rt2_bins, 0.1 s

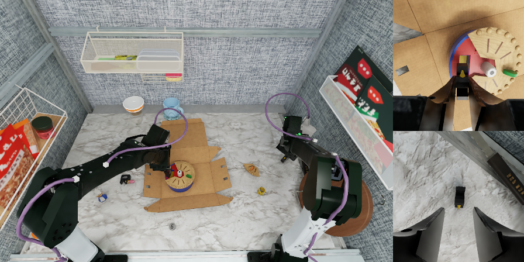R 415 -456 83, 43 -56 -71, -79 -61 0, 40. L 331 90 97, 44 -23 -87, -12 -97 20, 16. Camera -76 -17 806, 65 -2 -76, -2 -100 1

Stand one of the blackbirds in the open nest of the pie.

0 128 128 128 128 128 128 135 128 128 128 128 128 128 255
